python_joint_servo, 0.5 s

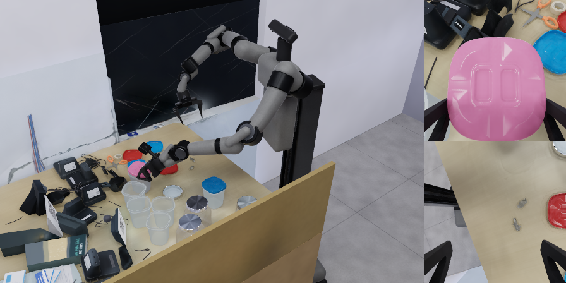R joints -21 83 -23 -141 25 43 -68, 332 -169 237, -17 45 -87, 96 -11 -24, 89. L joints -38 12 -51 -63 36 22 -7, 595 -31 107, 55 -52 -65, -69 -72 -1, 88. Camera 846 1494 1302, -29 -77 -56, -94 35 0
right.servo_j([-0.374, 1.445, -0.399, -2.462, 0.437, 0.755, -1.189])
right.gripper.move(0.089)
left.servo_j([-0.662, 0.202, -0.895, -1.098, 0.629, 0.386, -0.129])
left.gripper.move(0.088)

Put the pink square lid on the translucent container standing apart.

right.gripper.move(0.090)
left.servo_j([-0.724, 0.114, -0.885, -0.992, 0.615, 0.520, -0.166])
left.gripper.move(0.076)
